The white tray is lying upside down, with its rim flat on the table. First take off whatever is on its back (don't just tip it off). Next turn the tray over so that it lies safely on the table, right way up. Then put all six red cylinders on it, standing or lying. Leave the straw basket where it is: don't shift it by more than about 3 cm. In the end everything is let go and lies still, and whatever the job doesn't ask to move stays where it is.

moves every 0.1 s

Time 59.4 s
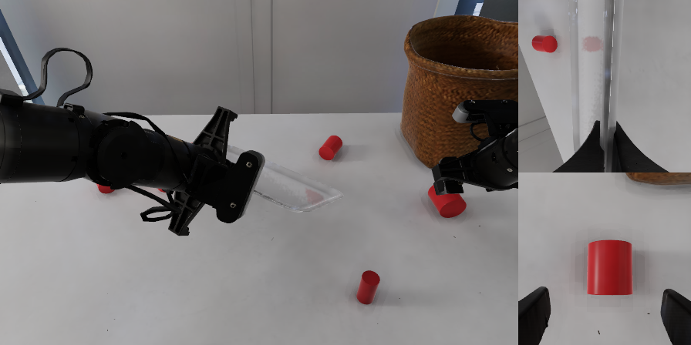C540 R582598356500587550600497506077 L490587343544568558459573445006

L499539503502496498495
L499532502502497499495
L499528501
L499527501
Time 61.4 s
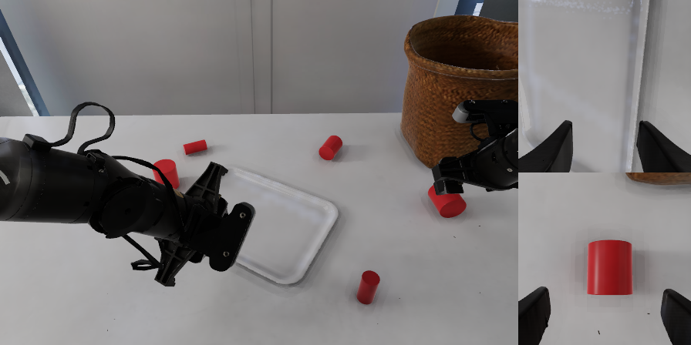C540 R582598356500587550600497506077 L483602335533581547458558430045

L473496516488483496508
L472499520487481494508
L472503520487481493507
L472508520486482494500
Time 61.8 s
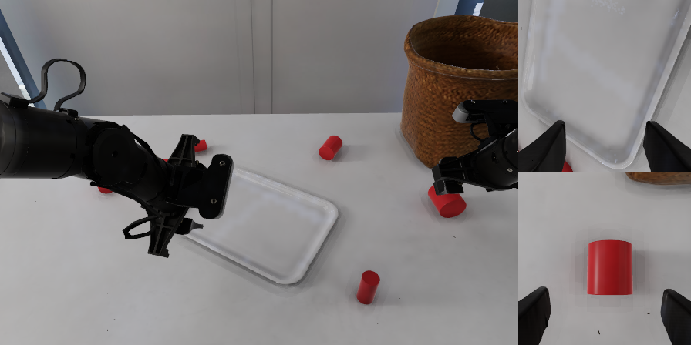C540 R582598356500587550600497506077 L476597343531583546480553418055

L473510519485482494505
L473510519485482494500
L473510519485481493505
L473510519485481492500
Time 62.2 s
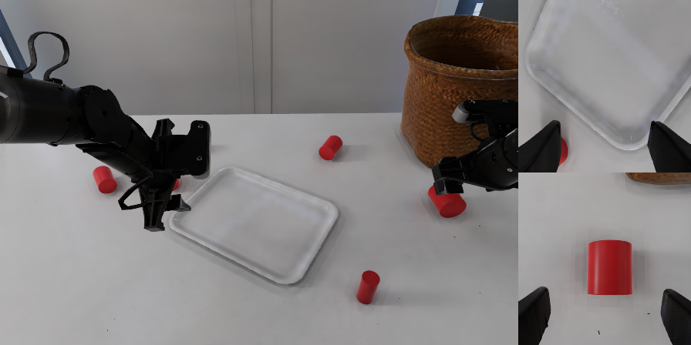C540 R582598356500587550600497506077 L470597352530586542502544410061

L474510518485481492506
L474509518485481492505
L475509518485481492506
L474509518485480492500
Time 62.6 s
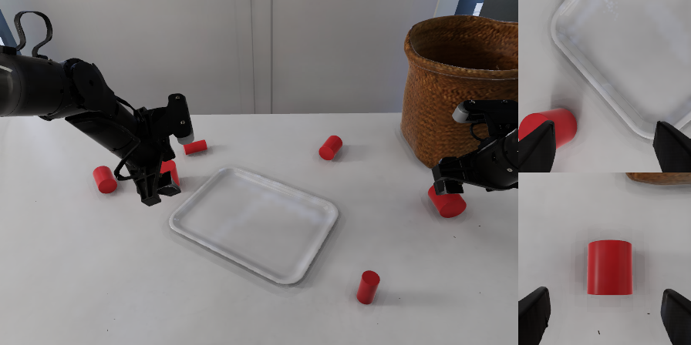C540 R582598356500587550600497506077 L464596360530587539522534408067

L474509518485480492505
L474509518485481491500
L482510509488487494500
L484510507488488495500
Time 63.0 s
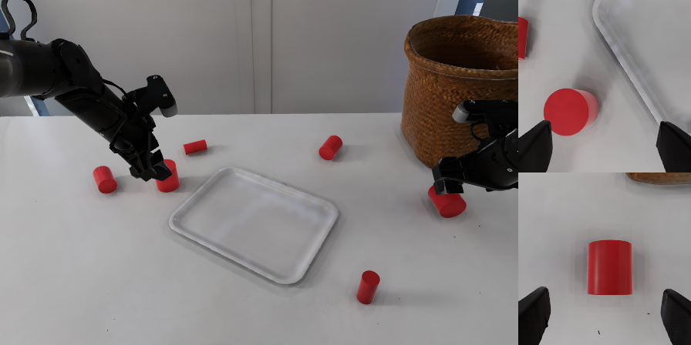C540 R582598356500587550600497506077 L457594369530588536544520412072

L485510507489489495500
L484510508489488495500
L486510503491491496500
L488510501491493497507
